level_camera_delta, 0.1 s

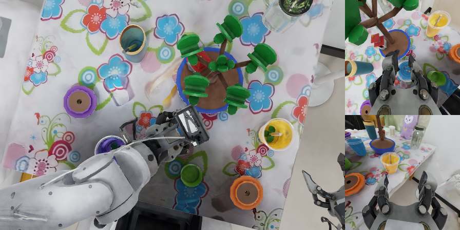R 352 745 -63, -41 19 89, 89 -14 44, 84. L 56 709 33, 65 57 50, 50 17 -85, 22. Camera 849, 2 100 6, 100 -2 0

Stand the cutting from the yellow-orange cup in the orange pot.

R500500500500500500501 L537492487494504509501
